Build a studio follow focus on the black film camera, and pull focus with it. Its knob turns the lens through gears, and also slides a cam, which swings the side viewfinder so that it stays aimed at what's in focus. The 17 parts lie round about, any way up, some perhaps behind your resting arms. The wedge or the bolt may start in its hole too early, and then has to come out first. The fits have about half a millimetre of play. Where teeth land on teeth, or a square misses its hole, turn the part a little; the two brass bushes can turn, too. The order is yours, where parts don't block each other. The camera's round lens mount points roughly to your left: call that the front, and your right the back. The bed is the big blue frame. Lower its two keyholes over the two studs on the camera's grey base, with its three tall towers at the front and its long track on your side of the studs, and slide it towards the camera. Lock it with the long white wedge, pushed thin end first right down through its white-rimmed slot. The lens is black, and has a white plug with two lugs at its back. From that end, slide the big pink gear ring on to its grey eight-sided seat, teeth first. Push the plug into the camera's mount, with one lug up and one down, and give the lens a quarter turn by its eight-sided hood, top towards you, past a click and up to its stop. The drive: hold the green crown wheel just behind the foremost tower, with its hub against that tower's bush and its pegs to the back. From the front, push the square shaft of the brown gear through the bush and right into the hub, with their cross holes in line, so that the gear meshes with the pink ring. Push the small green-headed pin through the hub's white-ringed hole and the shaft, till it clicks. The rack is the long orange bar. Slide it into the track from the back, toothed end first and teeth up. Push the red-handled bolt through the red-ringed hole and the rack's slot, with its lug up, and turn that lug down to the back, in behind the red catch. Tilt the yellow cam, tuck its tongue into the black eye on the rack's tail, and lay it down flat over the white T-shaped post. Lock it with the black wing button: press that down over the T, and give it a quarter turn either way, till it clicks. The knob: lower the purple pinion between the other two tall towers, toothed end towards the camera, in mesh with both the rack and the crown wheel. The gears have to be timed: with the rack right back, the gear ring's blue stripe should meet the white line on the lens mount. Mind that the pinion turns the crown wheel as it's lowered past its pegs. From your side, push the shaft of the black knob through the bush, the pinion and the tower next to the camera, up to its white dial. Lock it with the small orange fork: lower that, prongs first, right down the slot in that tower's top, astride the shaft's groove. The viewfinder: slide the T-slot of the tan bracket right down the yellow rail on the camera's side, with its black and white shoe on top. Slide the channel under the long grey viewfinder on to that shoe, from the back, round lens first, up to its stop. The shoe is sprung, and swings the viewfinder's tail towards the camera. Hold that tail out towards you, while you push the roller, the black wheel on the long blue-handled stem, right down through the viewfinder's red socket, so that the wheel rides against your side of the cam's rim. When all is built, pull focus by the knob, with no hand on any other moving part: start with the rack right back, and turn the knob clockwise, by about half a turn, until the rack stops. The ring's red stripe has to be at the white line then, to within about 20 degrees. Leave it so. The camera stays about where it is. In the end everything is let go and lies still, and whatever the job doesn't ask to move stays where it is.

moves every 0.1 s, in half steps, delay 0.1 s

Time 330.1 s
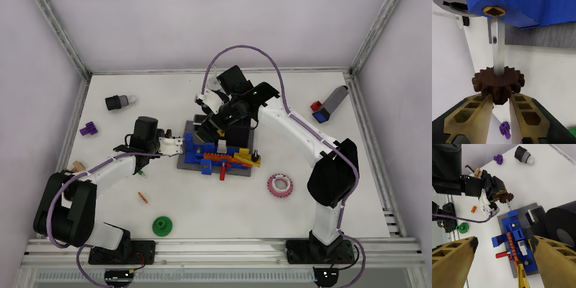C561 R491693372440580509542521588079 L447724386511570570496571430023

L503494505
L503496505
L505498504
L504506499
L507512496
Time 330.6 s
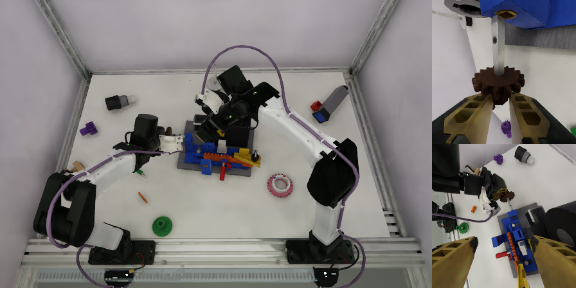C561 R491693372440580509542521588079 L448722387511570571496571430023

L507512496
L508508497
L511506498
L510506501
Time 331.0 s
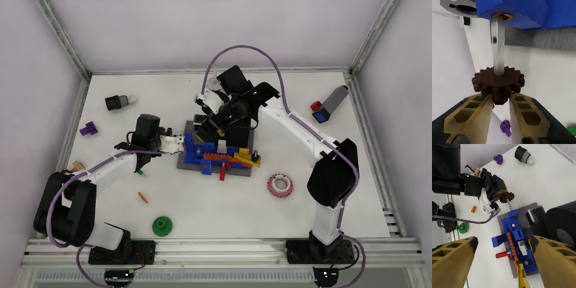C561 R491693372440580509542521588079 L448722386509571570496571429023

L510506501
L510508501
L510506501
L510506501
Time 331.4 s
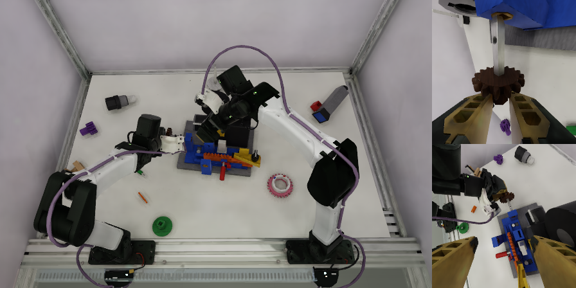C561 R491693372440580509542521588079 L448722386508571570496570429023

L510506501
L509506499
L507502500
hold
hold
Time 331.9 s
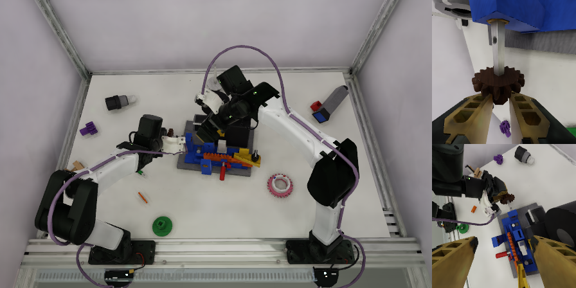C561 R491693372440580509542521588079 L449723386509572569495570428023

L501500502
L504500502
L510498501
L514498500
L516498499
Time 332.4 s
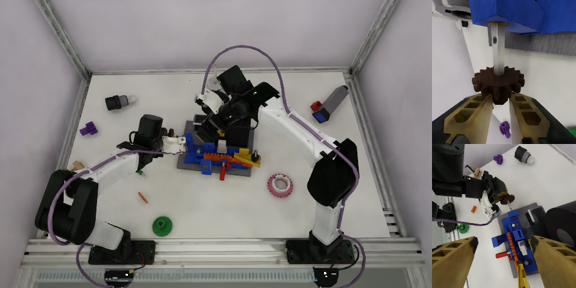C561 R491693372440580509542521588079 L450724386510572569496569428023

L516498499
L513498498
L509496499
L503496501
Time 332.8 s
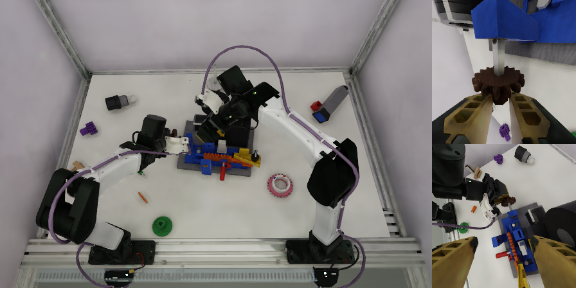C561 R492693372440580509542521588079 L452724386511572569496569428023

hold
hold
hold
hold
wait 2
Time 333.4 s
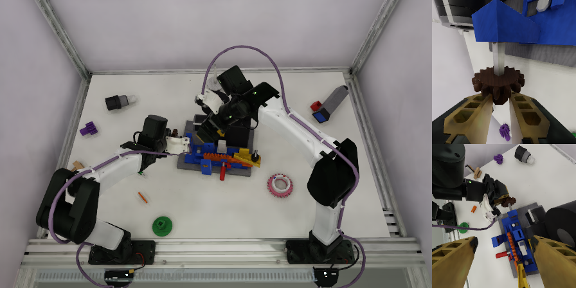C561 R492693372440580509542521588079 L453724386511572569496569428023

hold
hold
R512488482492498503500 L498498501501500502514
R525476465485496507500 L498498501501500502514
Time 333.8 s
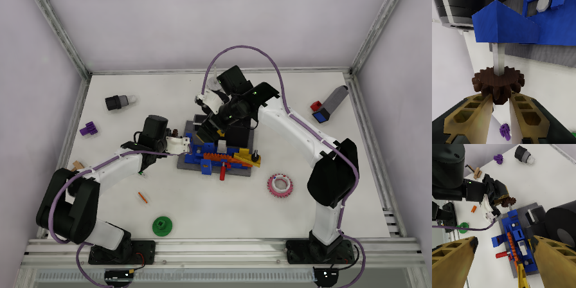C561 R492693372441580509542521588079 L453724386511572569495570428024

R542456451483498511491 L497498495498500501512
R557432444485500517491 L494502487
R565406446490502521495 L490506480495500503500
R549414458496502519500 L490506480493500504500
